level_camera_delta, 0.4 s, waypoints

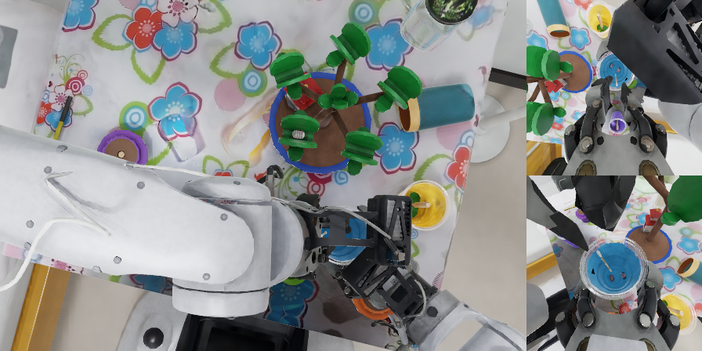R 116 695 -33, -63 45 63, 72 2 70, 75. L 88 623 -36, 46 89 -2, -3 0 -100, 13. Camera 849, 2 100 6, 100 -2 0

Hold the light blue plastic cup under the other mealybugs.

R525499508500499500493 L500500500500500500501
